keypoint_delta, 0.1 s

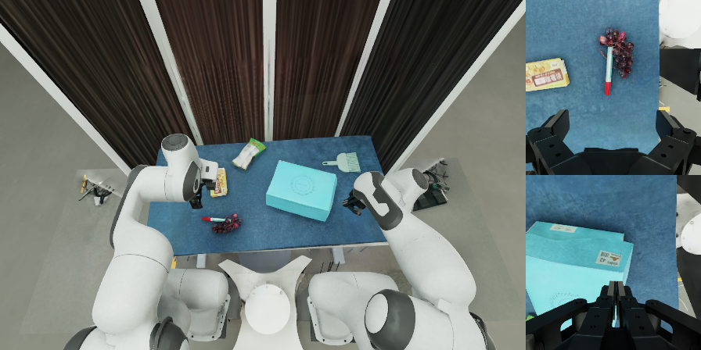R 310 995 417, -41 90 15, -22 6 -97, 2. L -247 900 416, -1 100 -1, -1 -1 -100, 85. Camera 1213, -2 88 48, 100 2 0

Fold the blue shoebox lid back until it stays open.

R530549495472484507472483517
